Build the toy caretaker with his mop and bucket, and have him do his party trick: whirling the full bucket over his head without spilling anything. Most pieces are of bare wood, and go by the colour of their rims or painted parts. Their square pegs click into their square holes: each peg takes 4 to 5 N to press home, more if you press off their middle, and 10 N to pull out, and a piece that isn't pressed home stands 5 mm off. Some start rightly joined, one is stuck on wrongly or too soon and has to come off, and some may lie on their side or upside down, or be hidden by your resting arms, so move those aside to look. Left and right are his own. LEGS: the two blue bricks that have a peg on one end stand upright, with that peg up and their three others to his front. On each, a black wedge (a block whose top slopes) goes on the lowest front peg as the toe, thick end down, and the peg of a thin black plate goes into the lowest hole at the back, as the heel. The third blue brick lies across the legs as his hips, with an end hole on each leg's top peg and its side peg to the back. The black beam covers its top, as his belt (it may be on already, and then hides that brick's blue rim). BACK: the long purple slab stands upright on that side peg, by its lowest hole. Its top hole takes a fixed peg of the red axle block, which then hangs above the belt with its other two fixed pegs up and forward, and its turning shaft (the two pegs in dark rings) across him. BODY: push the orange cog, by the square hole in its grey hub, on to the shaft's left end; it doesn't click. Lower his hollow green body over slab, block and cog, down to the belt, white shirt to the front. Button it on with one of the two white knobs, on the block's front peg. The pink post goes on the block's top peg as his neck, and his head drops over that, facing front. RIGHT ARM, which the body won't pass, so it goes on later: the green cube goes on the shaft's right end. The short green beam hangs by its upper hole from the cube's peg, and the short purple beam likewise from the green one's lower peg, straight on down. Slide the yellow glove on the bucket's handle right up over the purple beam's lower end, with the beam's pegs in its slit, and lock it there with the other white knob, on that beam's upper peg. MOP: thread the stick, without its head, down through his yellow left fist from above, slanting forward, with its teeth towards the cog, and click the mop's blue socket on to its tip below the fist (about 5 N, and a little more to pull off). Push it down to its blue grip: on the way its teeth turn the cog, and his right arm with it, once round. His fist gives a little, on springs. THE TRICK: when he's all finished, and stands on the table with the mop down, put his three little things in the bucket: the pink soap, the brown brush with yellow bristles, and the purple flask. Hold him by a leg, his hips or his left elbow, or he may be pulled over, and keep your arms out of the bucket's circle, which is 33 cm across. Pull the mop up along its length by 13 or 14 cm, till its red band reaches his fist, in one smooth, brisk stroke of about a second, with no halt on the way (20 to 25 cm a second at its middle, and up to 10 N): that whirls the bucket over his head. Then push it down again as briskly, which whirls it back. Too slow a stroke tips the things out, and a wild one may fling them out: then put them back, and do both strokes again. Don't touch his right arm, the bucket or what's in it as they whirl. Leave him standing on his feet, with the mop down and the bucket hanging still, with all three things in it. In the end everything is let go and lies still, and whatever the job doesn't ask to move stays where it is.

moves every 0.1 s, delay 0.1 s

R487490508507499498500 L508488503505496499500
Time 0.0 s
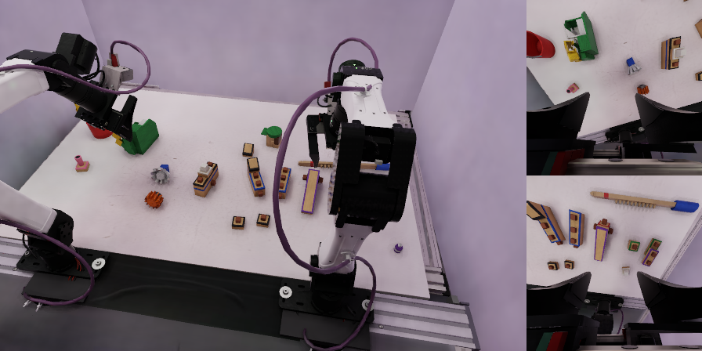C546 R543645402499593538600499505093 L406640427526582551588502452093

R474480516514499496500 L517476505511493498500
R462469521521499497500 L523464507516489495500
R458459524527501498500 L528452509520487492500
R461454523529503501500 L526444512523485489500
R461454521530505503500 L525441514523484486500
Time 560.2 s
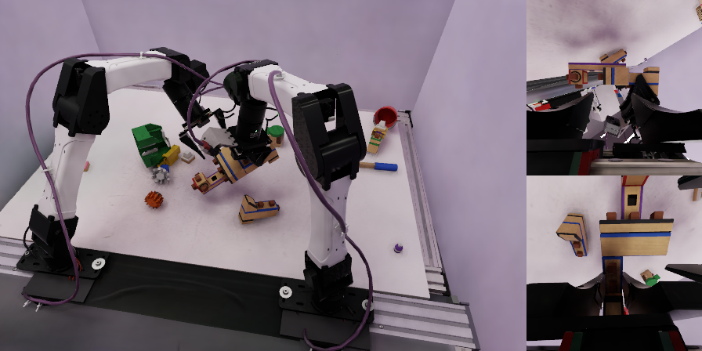C546 R493654410482598503453489588031 L467647420552577463583464543077

R511494498506497507490 L476495522508499502500
R520492500510496508490 L473494531512498501500
R515493501509495508490 L476494529512498501500
R510496504511494508490 L475490531514498501485
R506500506512493508490 L474488529515498501485
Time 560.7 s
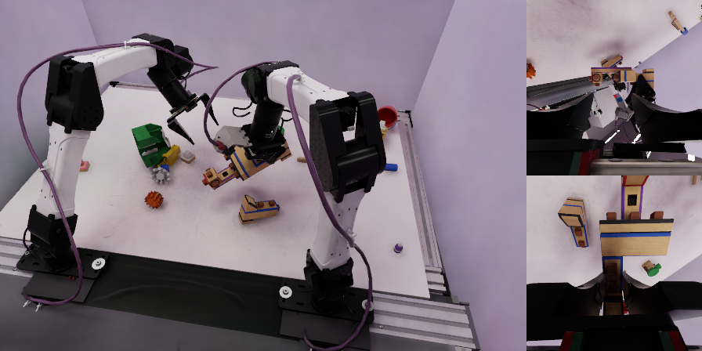C546 R502649409479597513455479587031 L460644429555579472581459542074

R509502505514493508490 L471487533516498502488
R505500506512494508490 L475490528513498502500
R497499510512496510490 L473489529515498502500
R490500513512497513490 L472489526515499503500
R488504514512498515490 L468486529518498503500
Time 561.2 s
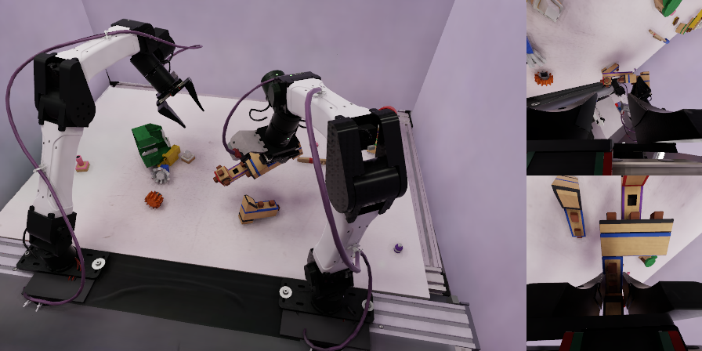C546 R508649409475594524455467583031 L452639438557581485579452539062

R485504514512500519490 L465480532522499502500
R479501517513501522490 L463477532524499502500
R476499517511500521490 L471480527522501502500
R470498518510501524490 L473479526525503502500
R467497519509502527490 L474477526527504502500
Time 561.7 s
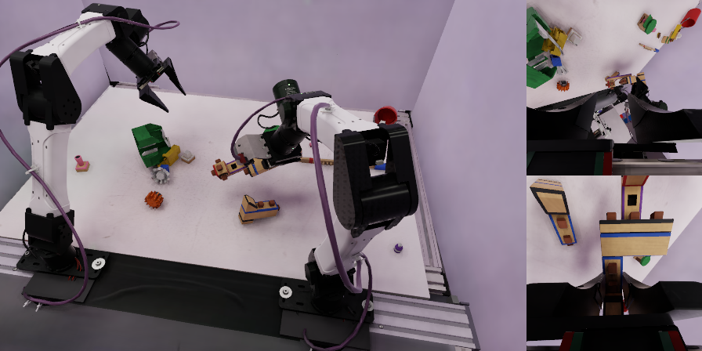C546 R507652412463586535465452580031 L439630447557582505577444530062

R463496517508502531490 L474474524530506503500
R460493516507501533490 L474471523532507503500
R458488514506500535490 L478472519532508503500
R457485512506499536490 L482475516531509504500
R457482508505497536490 L486479513530510504500
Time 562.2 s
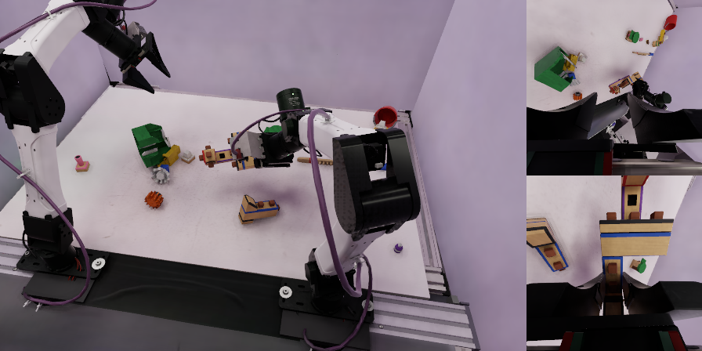C546 R499654414443571541486442580031 L431617451559576527578438504062

R458480505505495536490 L488481512529510505500
R459477501504493536490 L491483511529511505500
R460475497504491536490 L493482511529511505500
R467475497504491528490 L495481509529512504500
R474476498505492520490 L498481508529512504500
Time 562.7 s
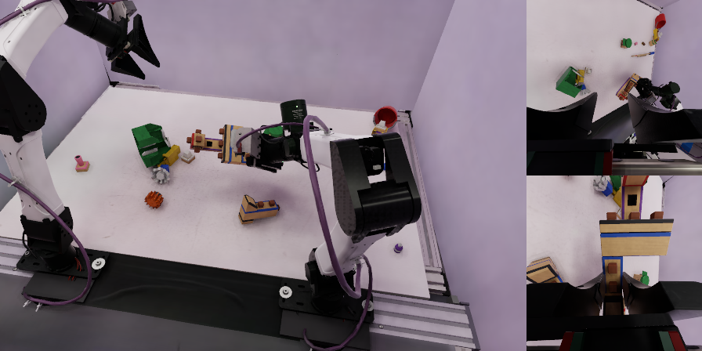C546 R490654413424550541506443582031 L428607449562567542578443475062

R481477501506493513490 L503482506529513503500
R485482500506493510490 L508483504528514503500
R487487499505493508490 L521489500526518501500
R488489498505494507490 L532494497524520500500
R489491499504494507490 L542507494516520499500
